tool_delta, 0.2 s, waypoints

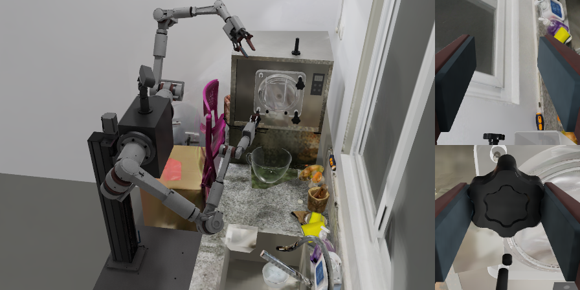R 195 1046 1752, 33 1 94, 1 -100 1, 40. L 143 698 1766, 43 44 -78, -63 77 9, 39. Base. Head 24 24. Camera 1631, 0 56 83, 100 0 0

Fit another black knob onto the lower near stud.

R504490502500500501460 L500500500500500500501 B500500500 E499501
